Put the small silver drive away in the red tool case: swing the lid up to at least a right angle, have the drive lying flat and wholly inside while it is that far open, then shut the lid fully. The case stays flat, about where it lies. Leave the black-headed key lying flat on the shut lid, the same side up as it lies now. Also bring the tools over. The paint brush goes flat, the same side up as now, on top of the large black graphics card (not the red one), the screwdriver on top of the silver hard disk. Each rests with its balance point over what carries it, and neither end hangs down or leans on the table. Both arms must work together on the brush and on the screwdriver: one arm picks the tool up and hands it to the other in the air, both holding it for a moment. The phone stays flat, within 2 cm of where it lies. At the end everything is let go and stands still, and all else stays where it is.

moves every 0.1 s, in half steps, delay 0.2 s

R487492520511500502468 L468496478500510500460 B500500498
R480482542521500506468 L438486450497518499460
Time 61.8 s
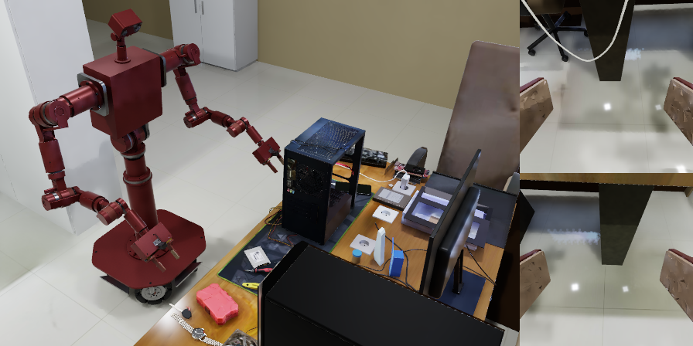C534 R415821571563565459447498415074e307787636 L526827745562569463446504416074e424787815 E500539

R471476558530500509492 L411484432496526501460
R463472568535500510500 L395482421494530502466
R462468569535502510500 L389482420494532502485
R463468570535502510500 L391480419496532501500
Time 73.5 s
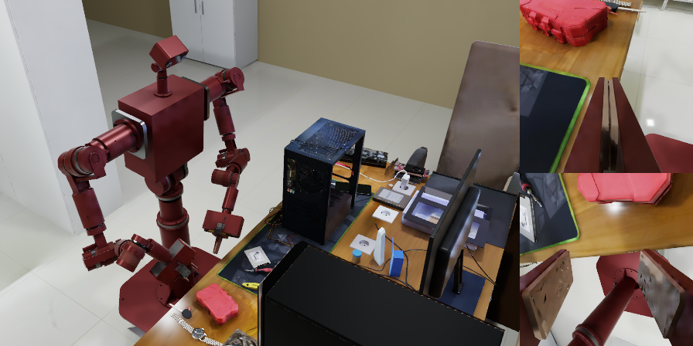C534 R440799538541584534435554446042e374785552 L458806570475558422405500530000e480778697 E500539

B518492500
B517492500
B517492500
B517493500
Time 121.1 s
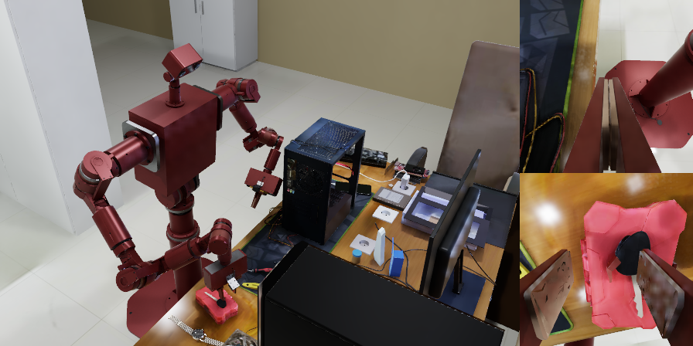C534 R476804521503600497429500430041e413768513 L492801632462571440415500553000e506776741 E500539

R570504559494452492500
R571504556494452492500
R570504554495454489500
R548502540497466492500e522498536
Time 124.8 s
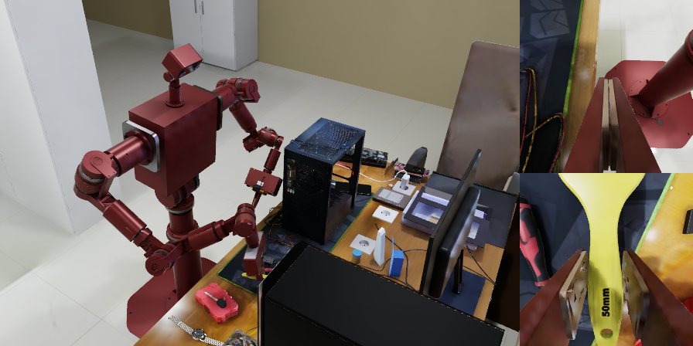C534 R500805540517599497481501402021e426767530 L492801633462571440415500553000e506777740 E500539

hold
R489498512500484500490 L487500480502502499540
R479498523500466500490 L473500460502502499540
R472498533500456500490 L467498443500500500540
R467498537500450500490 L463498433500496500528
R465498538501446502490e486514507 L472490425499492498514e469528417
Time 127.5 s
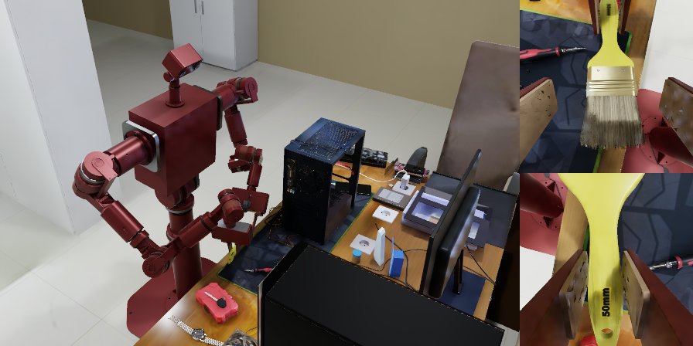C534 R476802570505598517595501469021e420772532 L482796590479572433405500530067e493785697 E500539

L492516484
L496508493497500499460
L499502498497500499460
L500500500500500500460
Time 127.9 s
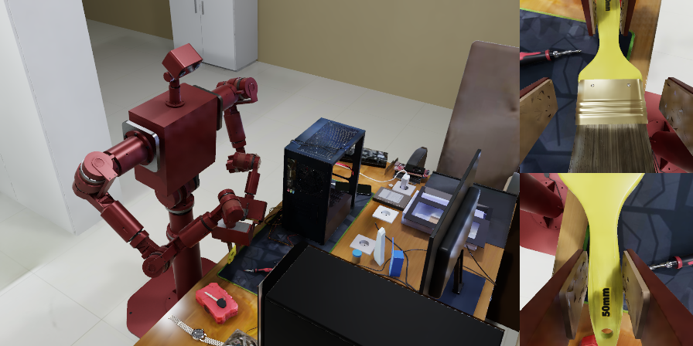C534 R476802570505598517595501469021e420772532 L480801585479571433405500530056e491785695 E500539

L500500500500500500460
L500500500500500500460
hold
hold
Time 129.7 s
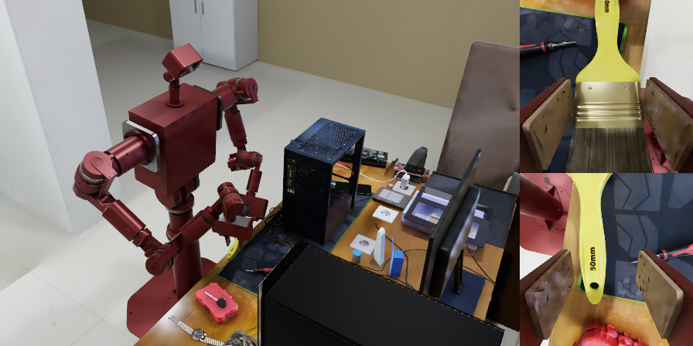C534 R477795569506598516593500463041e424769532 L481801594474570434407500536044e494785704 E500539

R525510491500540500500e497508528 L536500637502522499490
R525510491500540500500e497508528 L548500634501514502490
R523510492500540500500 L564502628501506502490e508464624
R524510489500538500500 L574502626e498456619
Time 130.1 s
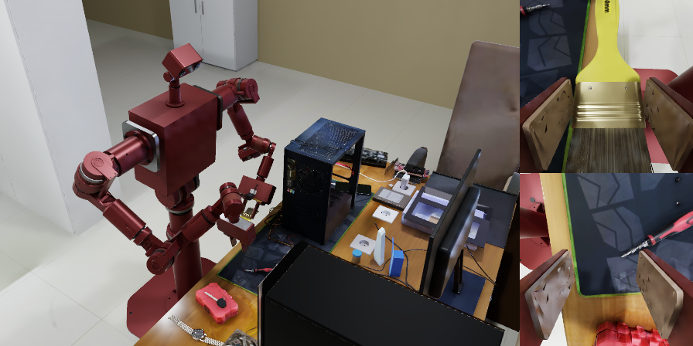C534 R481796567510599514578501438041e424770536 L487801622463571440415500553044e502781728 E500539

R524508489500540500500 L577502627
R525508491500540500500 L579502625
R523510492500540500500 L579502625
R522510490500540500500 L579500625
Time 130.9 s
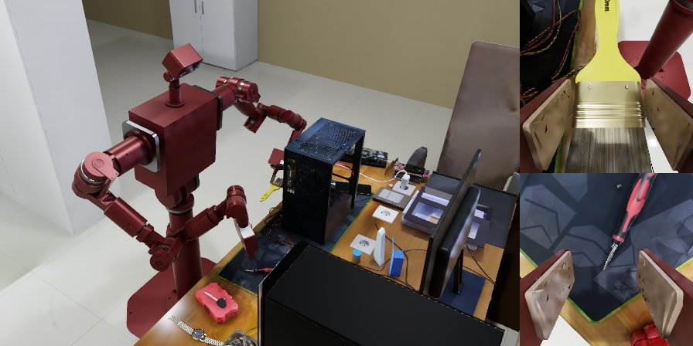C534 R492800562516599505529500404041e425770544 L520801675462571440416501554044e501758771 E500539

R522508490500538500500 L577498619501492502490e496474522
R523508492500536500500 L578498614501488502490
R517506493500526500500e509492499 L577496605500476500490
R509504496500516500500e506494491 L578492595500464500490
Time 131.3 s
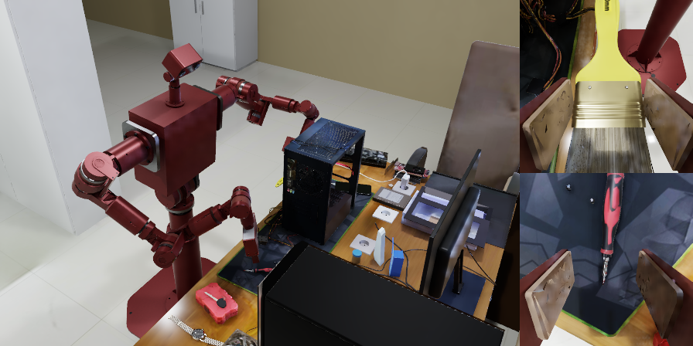C534 R496802560516599500499500400041e426769547 L536801701464571440414500552044e500750779 E500539

R504502499500506500500 L576494589501454502490
L576492582500446500490
L578492573500442500490
L579490568500440500490e464506507
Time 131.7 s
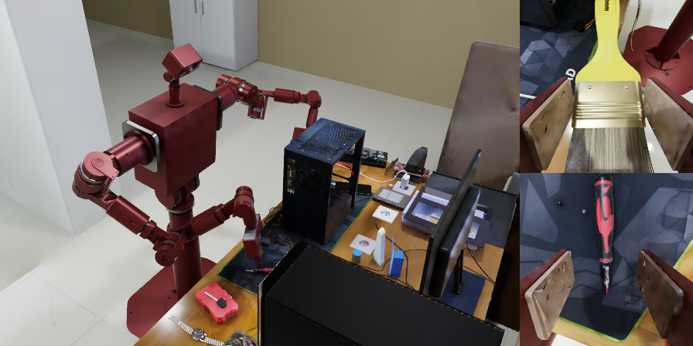C534 R498802559516599499489500401041e427768547 L553799720482571432403500525044e497745783 E500539

L583490553500440500490e472514502
L587490541500440500490
Re503498486 L594488526502442499490
Re502498484 L598486514502442499490
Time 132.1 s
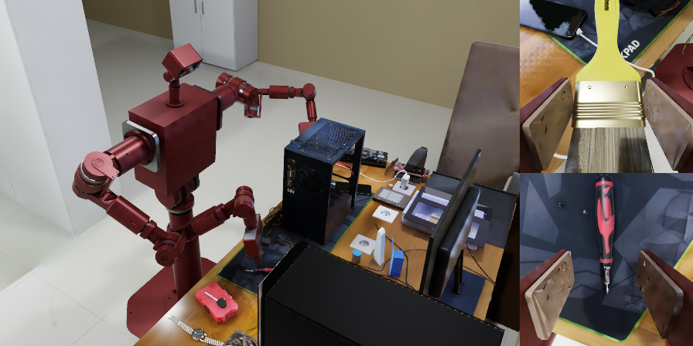C534 R498802560516599499489500401041e427768547 L571797733514571431402500480044e490745785 E500539

L596484508502444499490
L594484507501446497490
L570488504501460497490e514512488
L544494502502476499490e514514488
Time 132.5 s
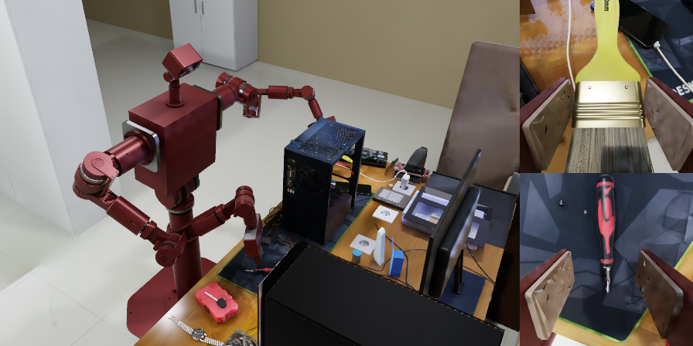C534 R499802560516599499489500401041e428768545 L591794737542571444420499439044e490745785 E500539

L522496500500490500490
L507498500
hold
hold
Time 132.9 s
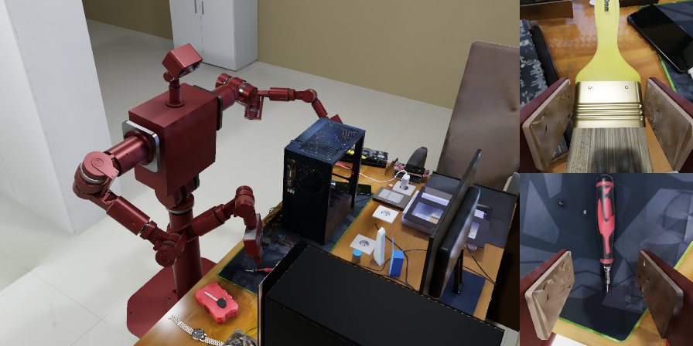C534 R498802560516599499489500401041e428768545 L599793738551571452431500428044e492746784 E500539

hold
R502512499 L514508522500490500490
R503522498 L529518541500482500490
R504534499500496500500 L542526556502476499490
R504544499 L549530566502472499490
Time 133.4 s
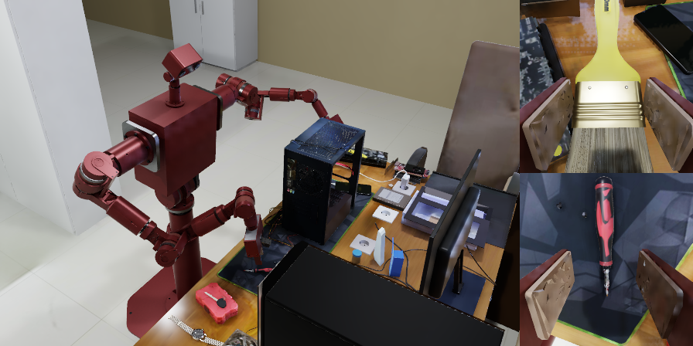C534 R499803559517599498489500401041e427768545 L602794741553571454434500425044e492747783 E500539

R503544498500498500500 L549530566499472498490
R502540499500498500500 L546528563499474498490
R502532499 L536528548500480500490
R500528500 L528526532500486500490
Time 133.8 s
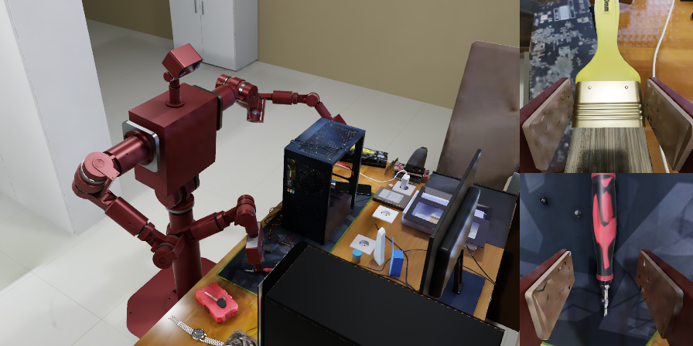C534 R500812559517599499491500400041e425770545 L611800755562571466451501413044e495749781 E500539

R500522500 L519526514500492500490
R500518500e497504488 L511524502
R500512500e498502487 L506518498
R499508498 L503512498
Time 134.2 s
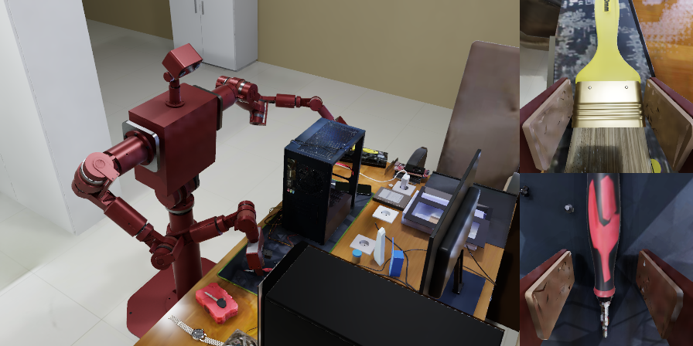C534 R500817559517599499491500400041e423772545 L616806760564571471459501409044e498752779 E500539

R498504501 L502506499
hold
hold
hold
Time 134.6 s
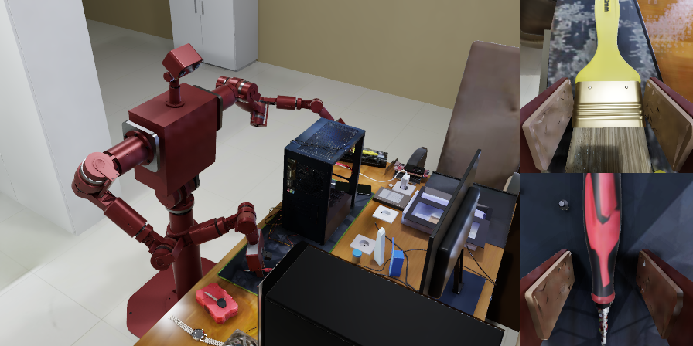C534 R500818559517599499492500400041e423772544 L617808760564571472459500409044e498753777 E500539

R500500500500498500460 L500500500500500500522
R500500500500498500460 L500500500500500500522
R500500500500500500483 L500500500500500500516
R500500500500500500483
R500500500500500500483
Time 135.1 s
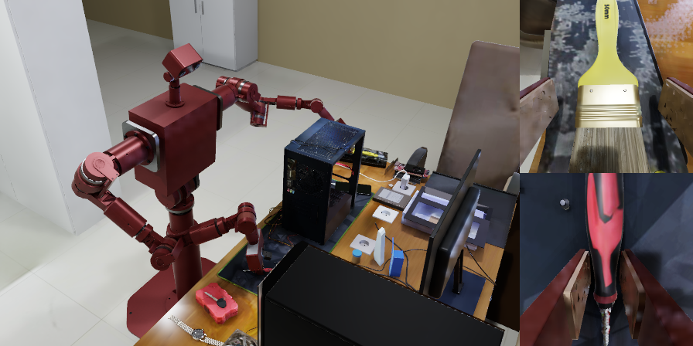C534 R500819559517599499492500400018e423772544 L617808760564571472459500409066e499753777 E500539

hold
R500486500
R500472500
R500448500
R500428500
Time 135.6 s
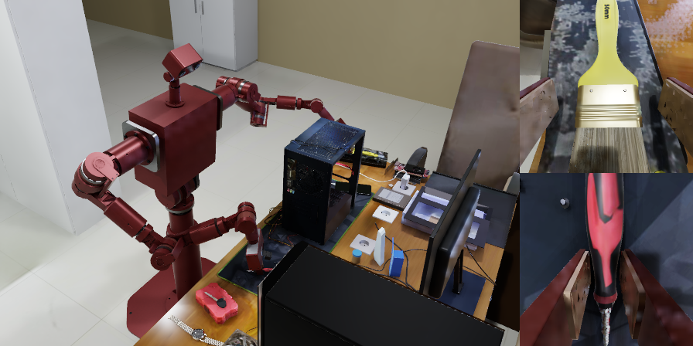C534 R500817559517599499492500400018e423771544 L617808760564571472459500409066e499753777 E500539

R503436501
R503450501
R500474500
R500492500
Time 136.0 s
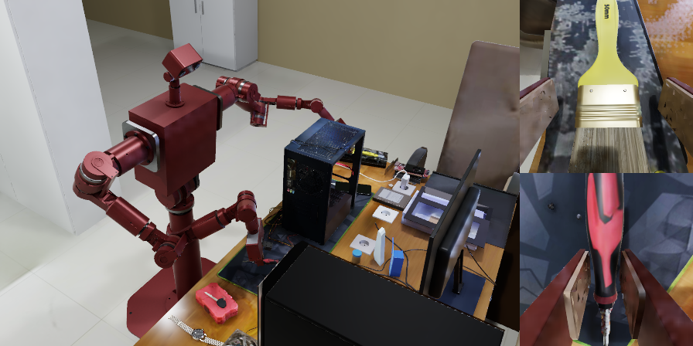C534 R500805558517599498492500400018e428768543 L617808760564571472459500409066e499753777 E500539

hold
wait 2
R492500506500484500490 L492476503
R482500512500470500490 L483454507
R474502515500460500490 L459456496500518500479
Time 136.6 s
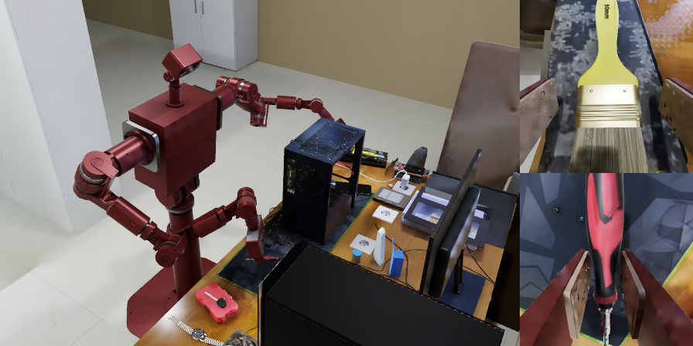C534 R500802559517598499494500400018e428767542 L617807760564571471459500409066e498752778 E500539

R469502518500452500490 L436468480500534500479
R467502519498450501490 L419480468500544500495
R470502520498450501490 L407492458500552500500
R470500520500450500490 L404496456499556503500
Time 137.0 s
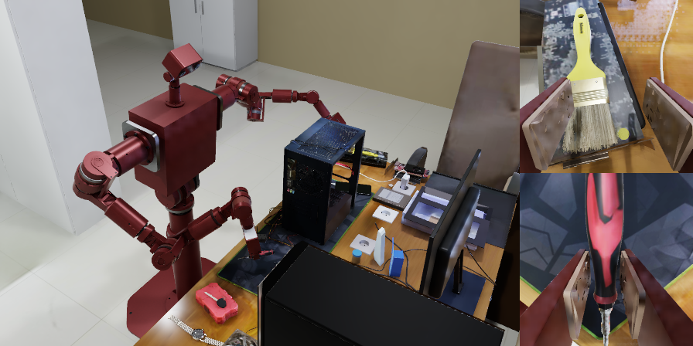C534 R495802563517598505526500403018e426769539 L607798757559570461443501418045e493748783 E500539

R469500518500450500490 L405496458499556503500
R467502519500450500490 L408494455498556501500
R467502519501450502490 L407496451498556501500
R469500518501450502490e493506500 L411500446498556501500
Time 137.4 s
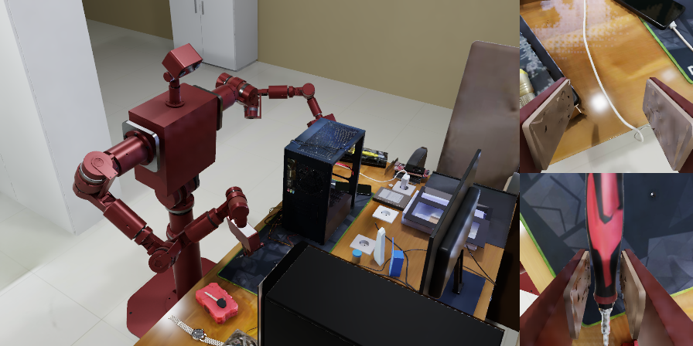C534 R488802567514598510561500420018e424770536 L587797747537571440414501449045e489746785 E500539

R469500518500450500490e492506503 L414502442499556503500e513510491
R467502519500452500490 L417504433501556502500e518514488
R471502517500454500490 L421508425500556500500
R479500512500468500490 L421510425500556500500
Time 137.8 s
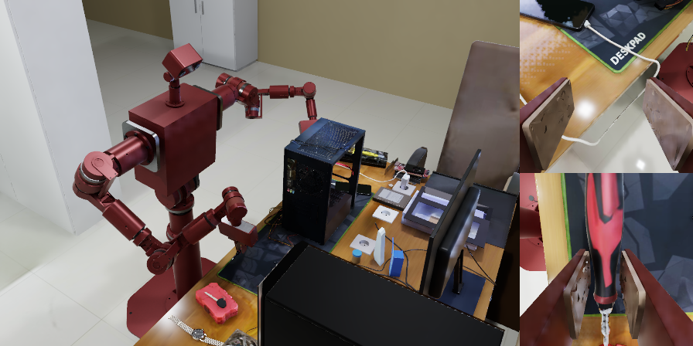C534 R481802572509598515586500449018e423771535 L568797736508571430401500489045e491746784 E500539

R487500509500480500490 L423510424500556500500
R495500503500490500490 L423508419500552500500
Re497504514 L423508417500548500500
Re497506517 L424506407500536500500e512538468
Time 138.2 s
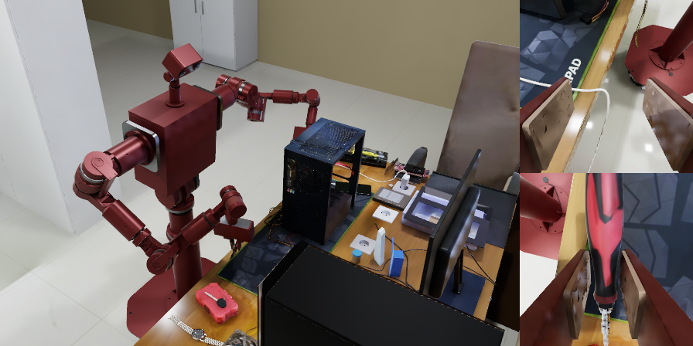C534 R477802574505598517595500468018e422771533 L551800719479571433405500530045e496749781 E500539

L423504398500526500500e501544466
L422504389498514501500
L423502383498506501500
L422500379
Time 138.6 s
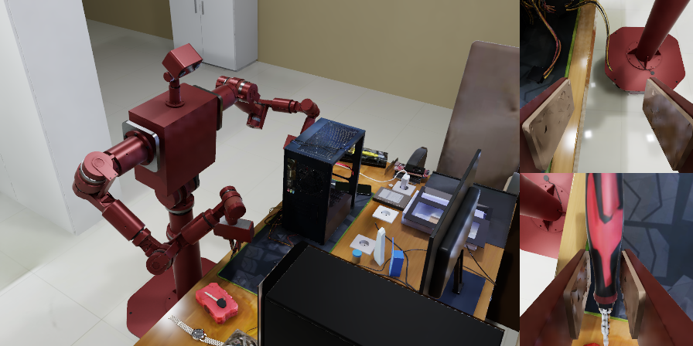C534 R477802574505598516595500469018e422771535 L534801699463571440415500552045e498756775 E500539

L421500377
L421500377
L421500377
Re499504513 L424498378
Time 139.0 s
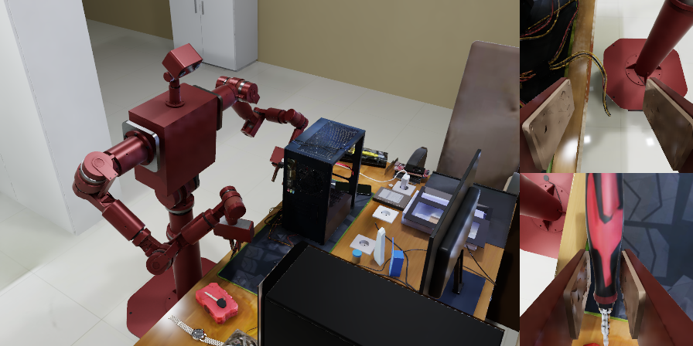C534 R477802574505598516595500469018e422772535 L517801673462571441416499553045e497765766 E500539

Re497504514 L424498378
L423498376e492558390
L423498376e485554380
L429494374499498498500
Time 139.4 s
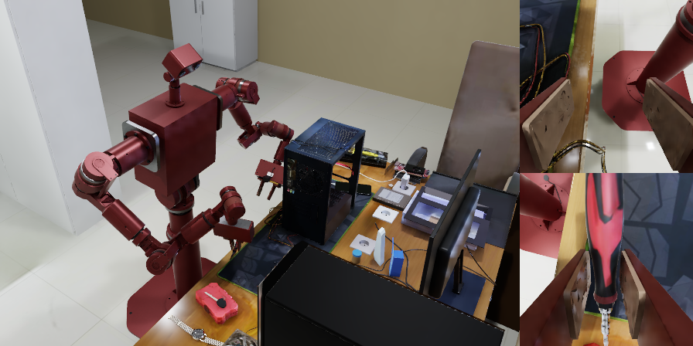C534 R477802574505599516595500469018e421772536 L501802647462571441415499553045e497776748 E500539

L434490375499496498500
L451482379499488498500
L468476382499482498500
L484468388497476499500
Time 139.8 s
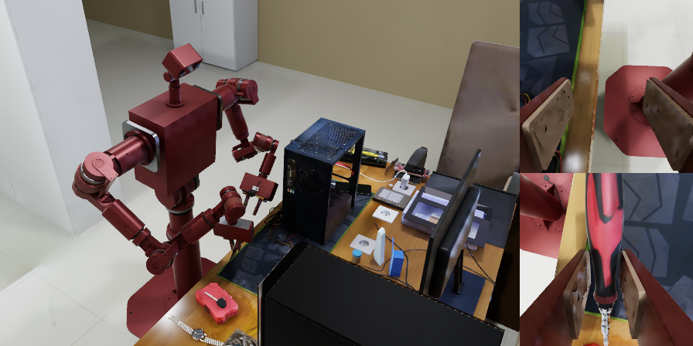C534 R477802574505599516595500469018e421772536 L487800620464571439414500550045e494785723 E500539

L493464392497472499500e463502393
L498472420500478500500e471498421
L497480449500486500500
L499492477
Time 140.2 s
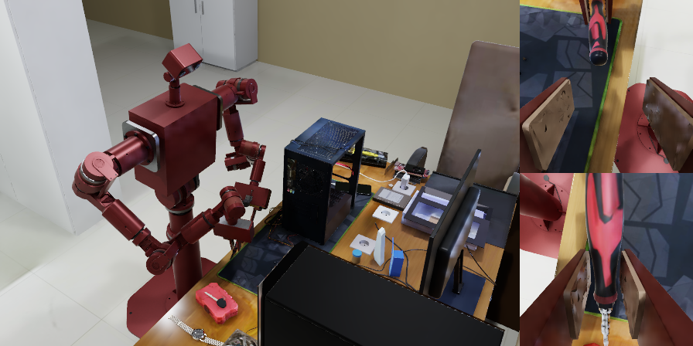C534 R477802574505599516595500469018e421772536 L483795598476571434406500534045e488787702 E500539

L498498494
hold
hold
L497510488
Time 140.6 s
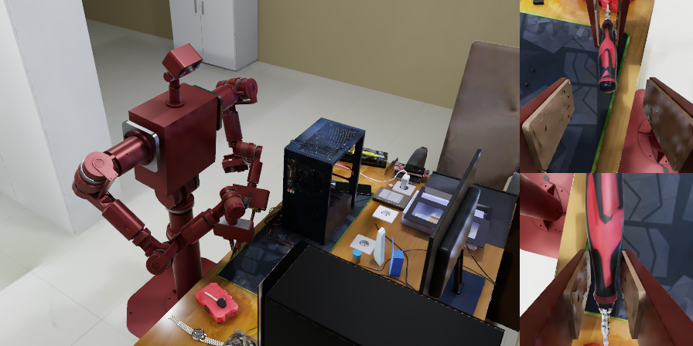C534 R477802574505599516595500469018e421772536 L483793593479571432405500530045e486786696 E500539

L492522477
L489528469
L488532464e510498493
L491526472e518496498
L496518483
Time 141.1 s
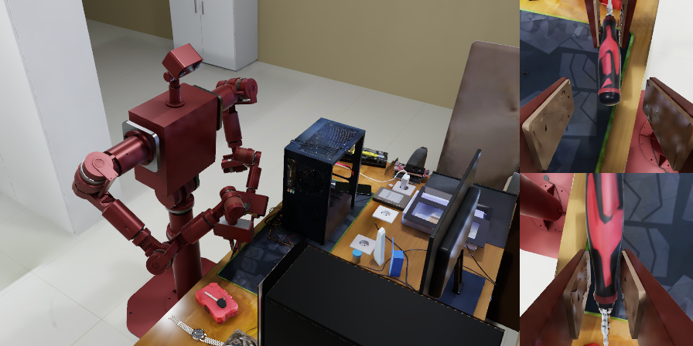C534 R477802574505599516595500469018e421772536 L482798588479571433404500530045e485786695 E500539

L498508494500502500460
L499502498500502500460
L502500499500500500480
L500500500500500500481
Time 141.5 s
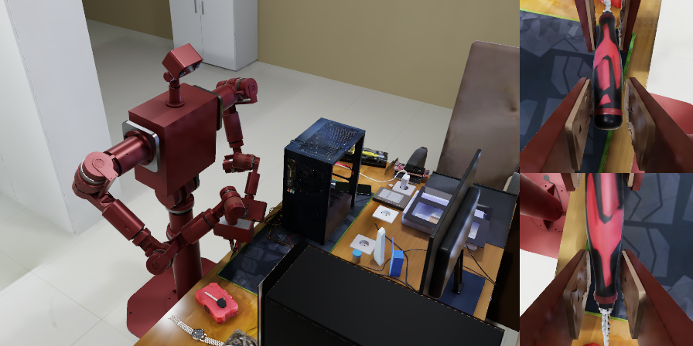C534 R477802574505599516595500469018e421772536 L481801585479571433405500530019e487786695 E500539

L500500500500500500481
L500500500500500500481
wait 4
R498500501500500500523
R500500500500500500523
R500500500500500500514
hold
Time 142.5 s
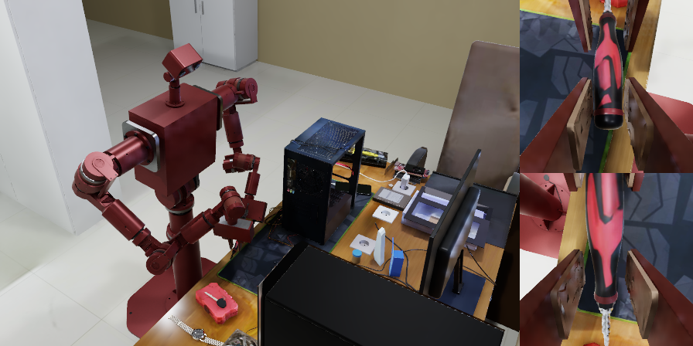C534 R477802574505599516595500469033e421772536 L481801585479571433405500530019e487786695 E500539

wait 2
R500474500 L503502508
R499448498 L504504517
R485442488 L505504554500510500490
R471446478 L506504589500520500490
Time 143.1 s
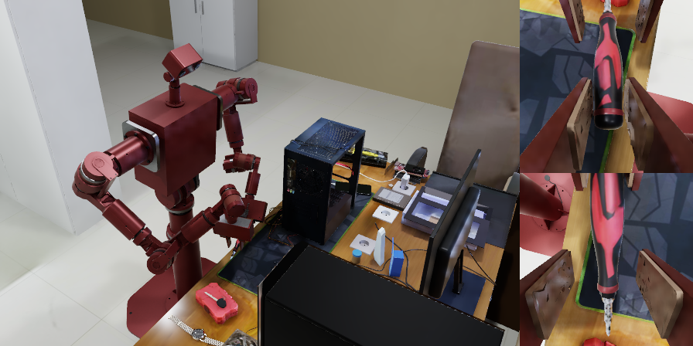C534 R477799573505599516595500469040e422771536 L481801586479571433405500530019e488786697 E500539

R464456471 L512504617501524502490
R460462469 L513500633501528502490
R470474477 L529500634501522502490
R482484483 L543502630501514502490
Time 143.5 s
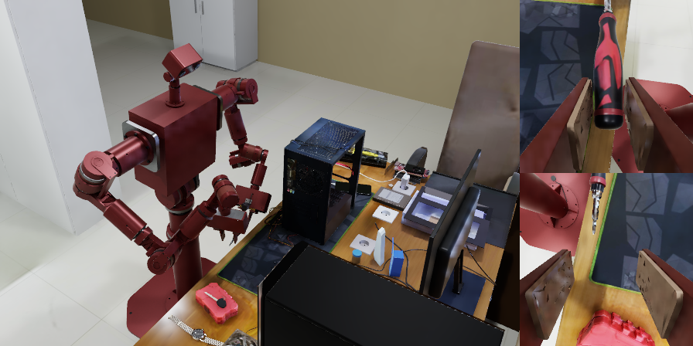C534 R471788569505599516595500469040e425769534 L483801606468571437411500545019e494786713 E500539

R493492493 L560502626500508500490
L570502624
L575502623
L575502623e495450604
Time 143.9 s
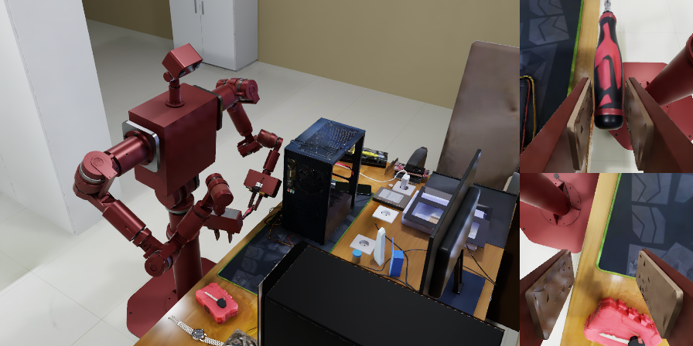C534 R467785566505599516595500469040e424768533 L493801633462570440416500554019e500780738 E500539

L576502622e491446595
Re501496487 L575502621
Re503494486 L576502622
L573502622
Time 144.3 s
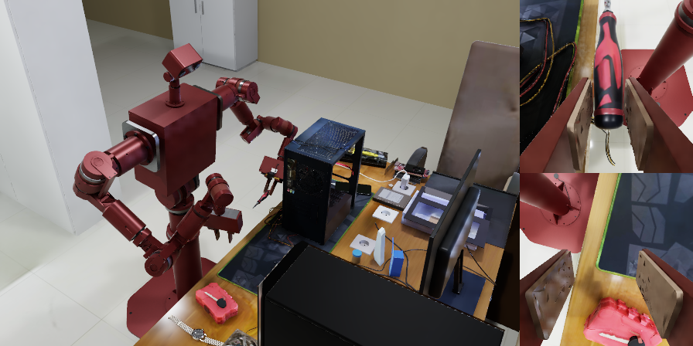C534 R467785566505599516595500469040e425768532 L509801659462570440416501554019e499768760 E500539

L573500622
L575500621
L577500617501496502490
L577500612501492502490
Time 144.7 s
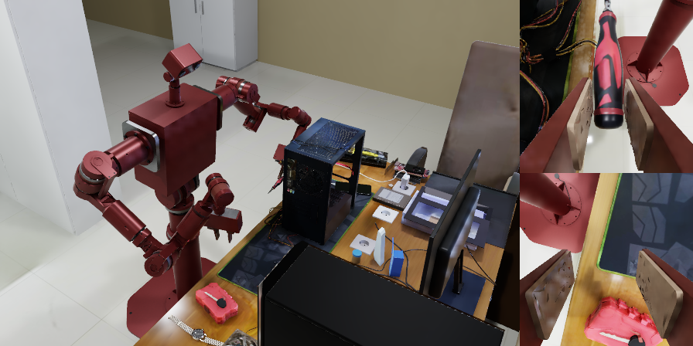C534 R467785566505599516595500469040e425768531 L526801685462570440416501554019e499757773 E500539

L578498599500482500490
L577498588500474500490e495490511
L577498573501460502490e485496510
L578498559501450502490
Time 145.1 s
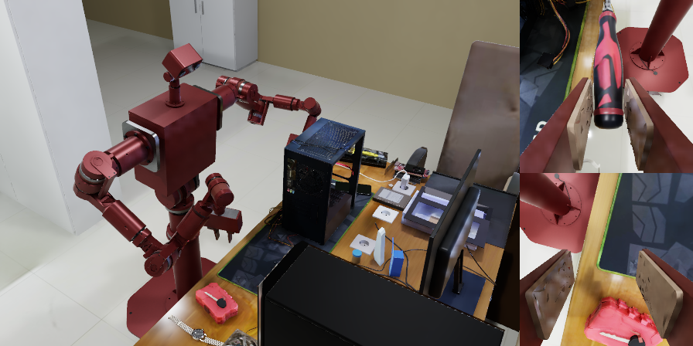C534 R467785566505599516595500469040e425768531 L542801708467570437411500546019e499750779 E500539

L580500545500446500490
L584500536502444499490
L586498517500444500490
Re502496489 L588498502500444500490
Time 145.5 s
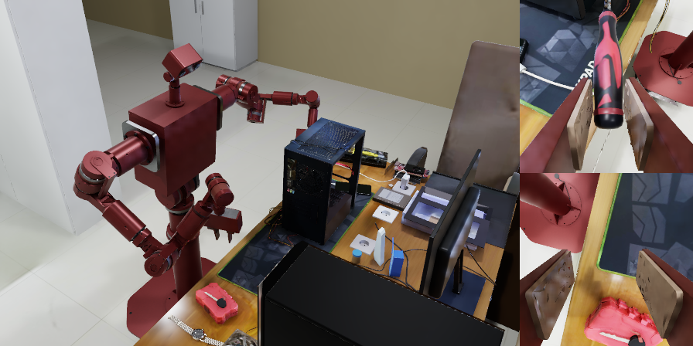C534 R467785566505599516595500469040e425768531 L560800719492571430401500510019e495750781 E500539

Re502496489 L592498483500442500490
L594498469502442499490e501532476
L593496460501446497490e512536468
L597494455501446497490
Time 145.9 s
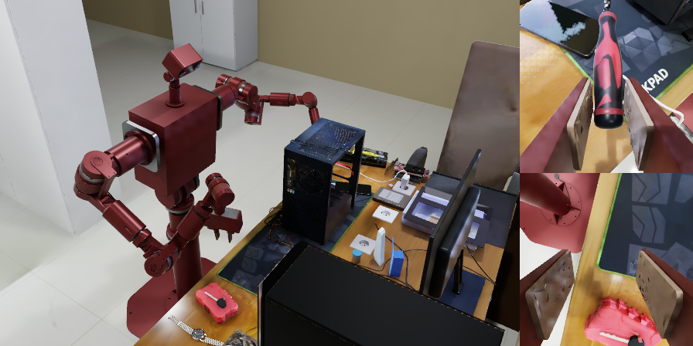C534 R467784566505599516595500469040e425767530 L579800719523571434406499466019e493752779 E500539

L595492444501452497490
L593488434502458496490
L591484423501466497490
L588480416501472497490
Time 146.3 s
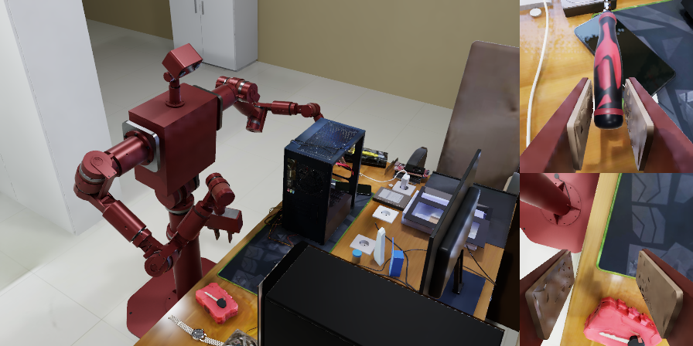C534 R467784566505599516595500469040e425767529 L599800709547572448427499432019e499760771 E500539

L564484434501480497490
L542488455501488497490
L518496481500494500490
L506496494
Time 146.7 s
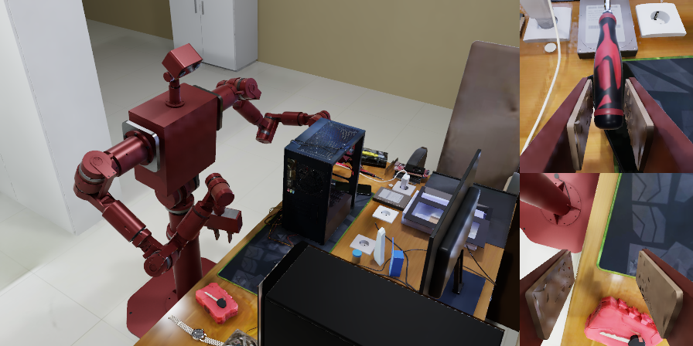C534 R467784566505599516595500469040e425767529 L614797694557571458440500420019e512766757 E500539

hold
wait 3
L518512488
L538522474
L555526460499498498490
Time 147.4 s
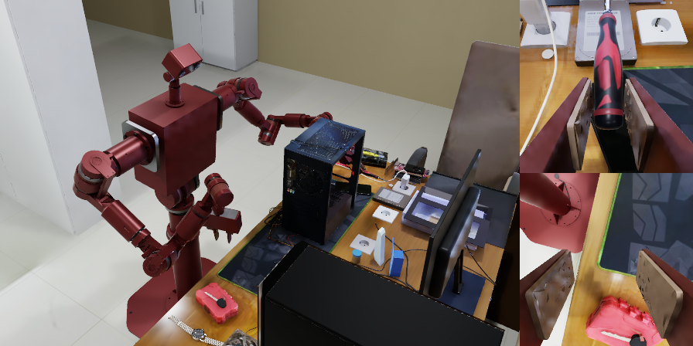C534 R467784566505599516595500469040e424767529 L617797691557571459442500419019e515767752 E500539

L565530454
L563532453500498500490
L559530456
L547528466500498500490
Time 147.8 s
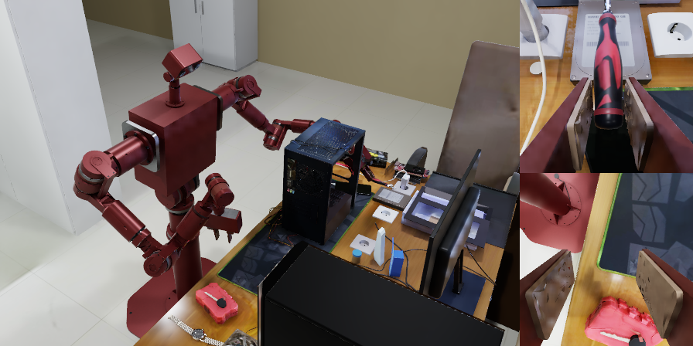C534 R467784566505599516595500469040e425767529 L629805683558571460443500418019e523768741 E500539

L534526475
L519526485
L509524492
L505516497
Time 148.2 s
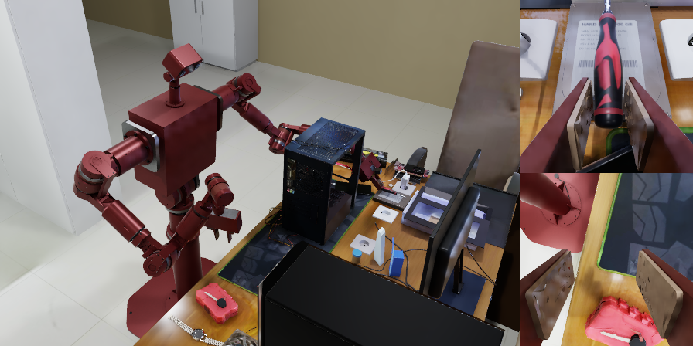C534 R467784566505599516595500469040e424767529 L637811677558571461444500417019e528767733 E500539

L502510499
L502504499499500498522
L500502500500500500522
L500500500500500500514
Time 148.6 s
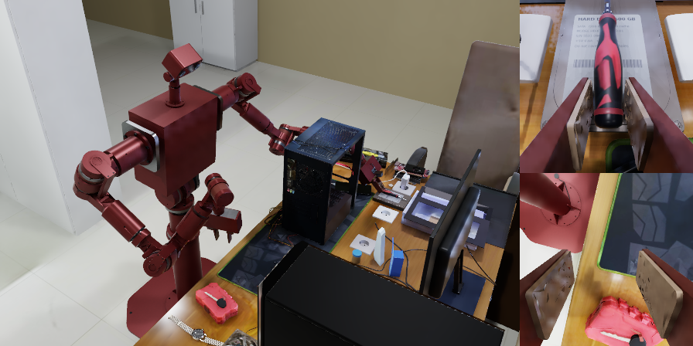C534 R467784566505599516595500469040e424767529 L638813677558571460444500417026e529767731 E500539

hold
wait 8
L495484503
L492468506
L480456516
